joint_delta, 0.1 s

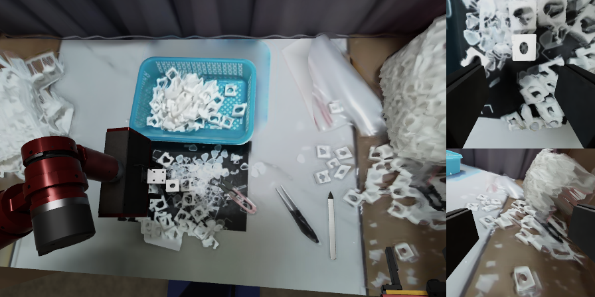R joints 53 -92 77 116 -50 -14 -154, 295 -427 120, 94 2 -35, 12 -95 28, 78. L joints -122 -113 147 -74 -20 101 21, 403 73 69, 1 -14 -99, -100 -7 0, 53. Camera 341 -124 647, 24 9 -97, 6 -100 -7

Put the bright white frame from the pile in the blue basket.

R500500500500500500500499 L501482506541509473497499
